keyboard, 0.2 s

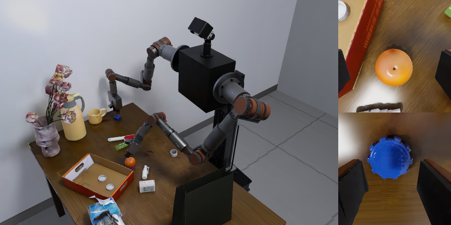R -392 1243 1833, 1 100 0, -55 0 84, 41. L -233 1174 1314, -49 86 10, 20 0 98, 72. Base. Head 0 50. Camera 1307, 0 56 83, 100 0 0

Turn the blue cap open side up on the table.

R> d2 f2 w1 x1 B 0 0 -0.1
